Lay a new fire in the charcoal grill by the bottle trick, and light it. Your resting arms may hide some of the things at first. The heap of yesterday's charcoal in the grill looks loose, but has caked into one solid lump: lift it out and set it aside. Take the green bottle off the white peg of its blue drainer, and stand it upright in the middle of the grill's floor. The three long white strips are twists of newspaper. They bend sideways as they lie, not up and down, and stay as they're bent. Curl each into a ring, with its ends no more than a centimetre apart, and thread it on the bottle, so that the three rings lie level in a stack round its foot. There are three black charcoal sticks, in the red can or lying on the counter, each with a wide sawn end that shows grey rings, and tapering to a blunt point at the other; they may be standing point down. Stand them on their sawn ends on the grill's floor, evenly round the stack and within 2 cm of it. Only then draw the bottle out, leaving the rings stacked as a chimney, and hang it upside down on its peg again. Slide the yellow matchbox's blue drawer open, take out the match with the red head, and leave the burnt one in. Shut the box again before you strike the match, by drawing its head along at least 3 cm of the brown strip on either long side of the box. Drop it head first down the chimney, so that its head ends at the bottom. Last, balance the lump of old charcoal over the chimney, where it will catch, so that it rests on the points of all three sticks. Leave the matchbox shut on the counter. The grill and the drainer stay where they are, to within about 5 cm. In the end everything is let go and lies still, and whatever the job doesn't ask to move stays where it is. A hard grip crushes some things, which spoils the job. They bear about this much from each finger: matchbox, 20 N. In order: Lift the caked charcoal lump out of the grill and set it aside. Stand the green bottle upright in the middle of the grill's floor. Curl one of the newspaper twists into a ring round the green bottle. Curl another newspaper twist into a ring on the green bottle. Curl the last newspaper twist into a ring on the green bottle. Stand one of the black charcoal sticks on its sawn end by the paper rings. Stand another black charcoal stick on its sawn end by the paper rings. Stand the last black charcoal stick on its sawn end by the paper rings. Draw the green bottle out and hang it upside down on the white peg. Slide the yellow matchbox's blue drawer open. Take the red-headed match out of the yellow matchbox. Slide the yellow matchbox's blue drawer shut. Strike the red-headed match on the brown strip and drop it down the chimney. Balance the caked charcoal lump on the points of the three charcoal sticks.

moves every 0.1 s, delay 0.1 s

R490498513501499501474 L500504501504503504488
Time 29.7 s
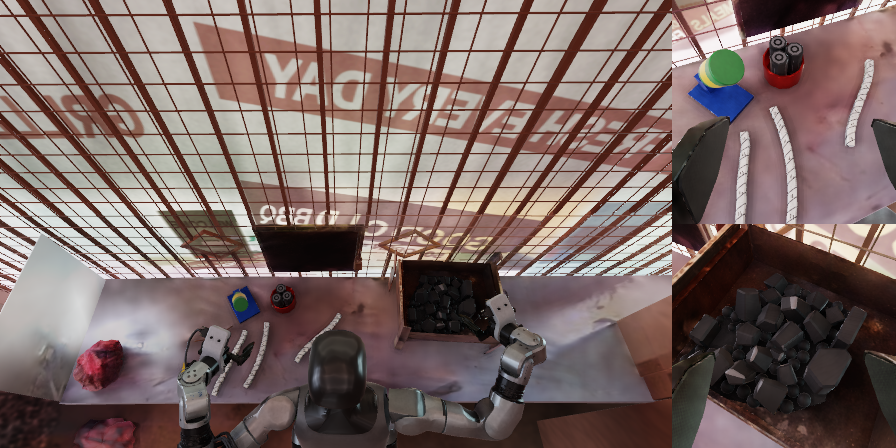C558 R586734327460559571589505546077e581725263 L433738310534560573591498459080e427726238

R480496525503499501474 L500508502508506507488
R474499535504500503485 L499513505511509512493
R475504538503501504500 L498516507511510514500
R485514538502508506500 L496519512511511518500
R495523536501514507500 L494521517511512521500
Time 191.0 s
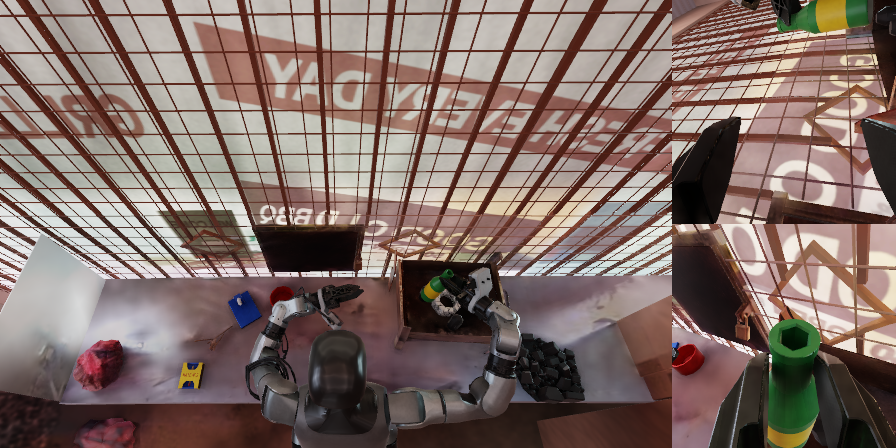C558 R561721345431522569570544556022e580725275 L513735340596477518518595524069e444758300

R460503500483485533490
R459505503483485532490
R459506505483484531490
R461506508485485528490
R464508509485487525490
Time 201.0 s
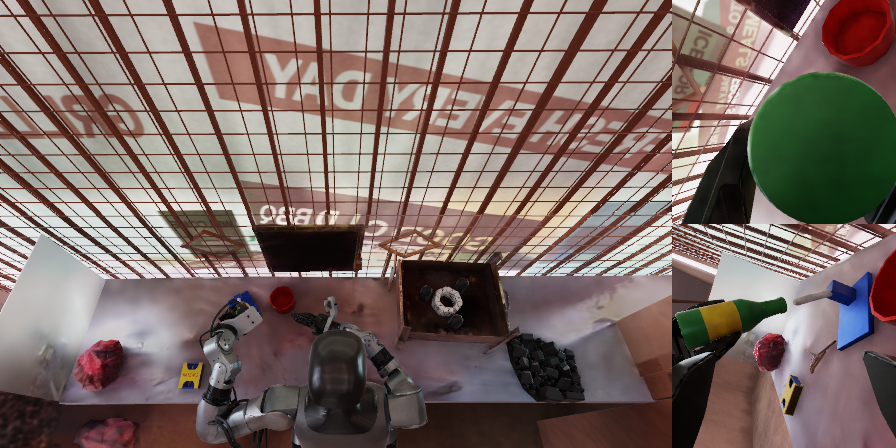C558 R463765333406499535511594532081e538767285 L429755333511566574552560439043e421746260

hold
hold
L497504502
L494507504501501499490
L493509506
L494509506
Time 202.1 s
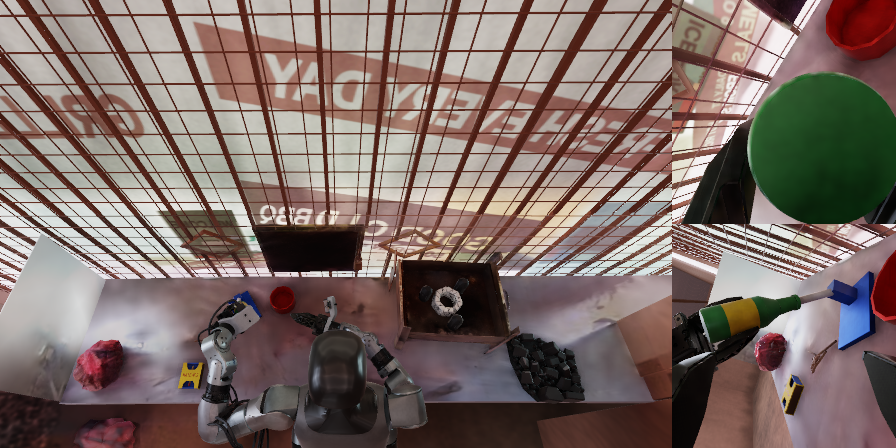C558 R463765333406499535511594532081e538767285 L426760335512566574551560438043e422747260

L497505505
L498503503
L499501502
hold
hold
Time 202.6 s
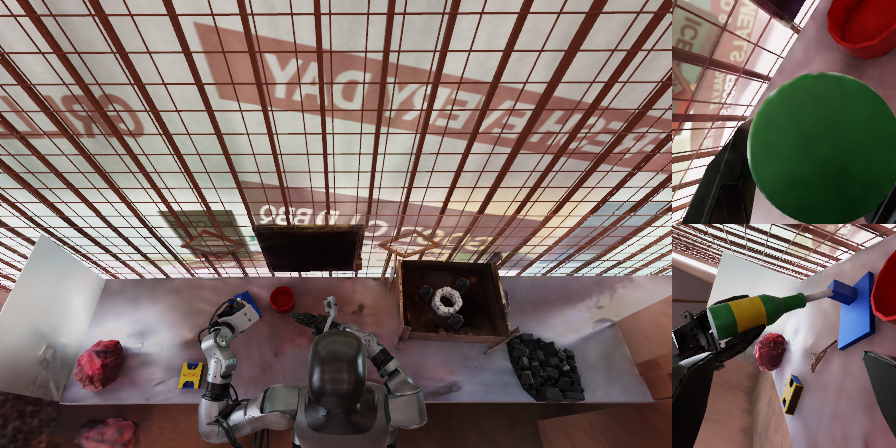C558 R463765333406499535511594532081e538767285 L425761336512566574551560438043e422748261

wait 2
L498502504
L496505507
L494510510
L493512511
L493513511
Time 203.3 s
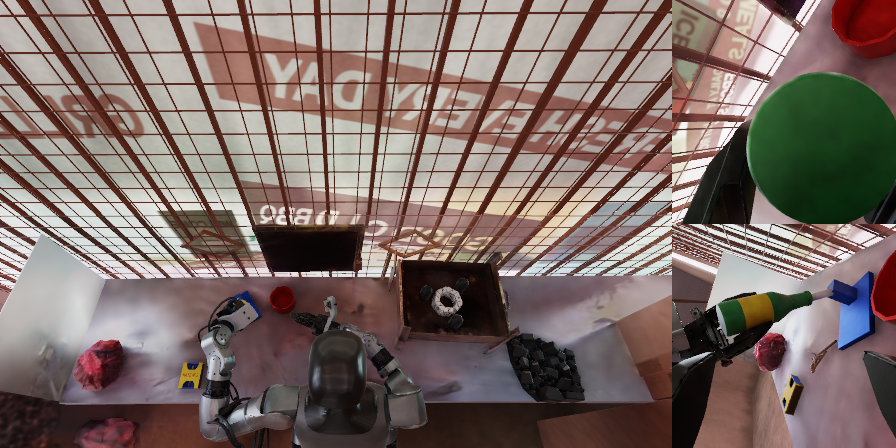C558 R463765333406499535511594532081e538767285 L423765339512566574552559438043e422749262

L494511510
L495509509
L497505506
L497503505
L498503505
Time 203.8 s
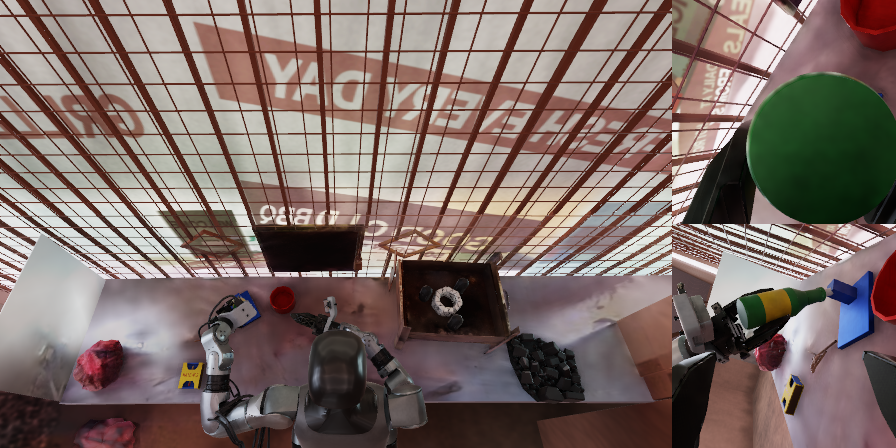C558 R463765333406499535511594532081e538767285 L421769342512566574552559438043e422749264

L497504505
L497504506
L497504506
L498504503
L500503501
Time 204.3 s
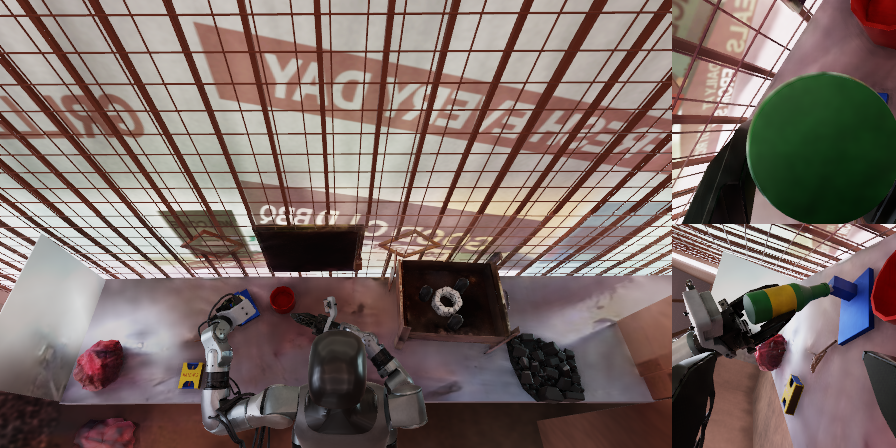C558 R463765333406499535511594532081e538767285 L420770344512565575551561440043e422750265

L500502499
L500502499
L500502499
L500502499
L501502499
L500502499
L501502499
L501502499
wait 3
L501501499499500500528
L501501499500500500528
L501500500500500500524
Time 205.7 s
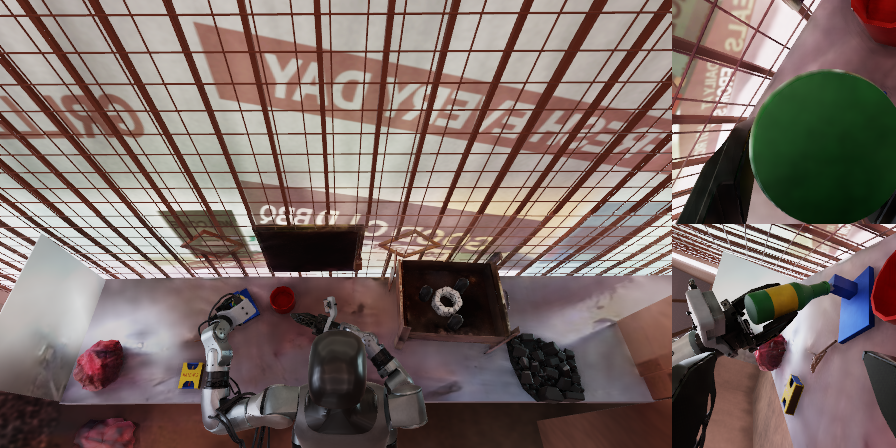C558 R463765333406499535511594532081e538767285 L420772343511567573552559438067e422750265

L501494503503501500505
L500494503
L500495502
L499497501
L498489490
